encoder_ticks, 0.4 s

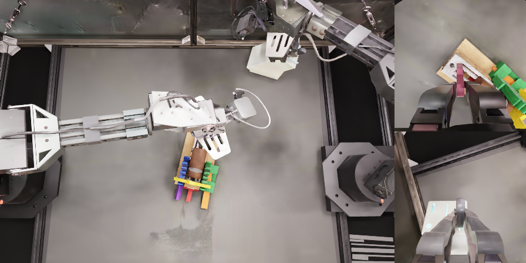R joints -47 26 -13 -16 102 -25, 320 -264 155, -13 -47 -87, -95 31 -3, 10. L joints 11 34 -21 2 74 -18, 110 -27 104, 0 -2 -100, -89 -45 1, 9. Camera -3 0 769, 18 -2 -98, 0 -100 2
1514,2343,1899,1866,3212,1763,10,2175,2438,1809,2071,2896,1838,9

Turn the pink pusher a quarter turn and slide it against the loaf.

1514,2343,1899,1866,3212,1763,0,2159,2445,1809,2070,2902,2233,0
